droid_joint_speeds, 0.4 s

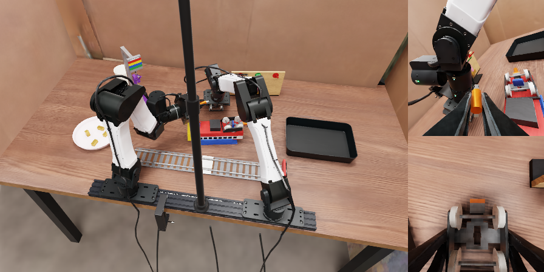R joints 30 139 108 -33 9 17, 515 17 19, 49 11 -87, 20 -98 -1, 64. L joints -16 95 21 71 39 30, 333 51 170, 59 -81 -2, -72 -52 -46, 12. Camera -472 -96 919, 65 11 -75, 17 -99 0

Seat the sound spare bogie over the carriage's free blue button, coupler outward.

[0.00, -0.14, 0.15, -0.27, 0.00, 0.00, 0.74, -0.03, 0.06, 0.01, -0.06, -0.05, -0.28, 1.00]
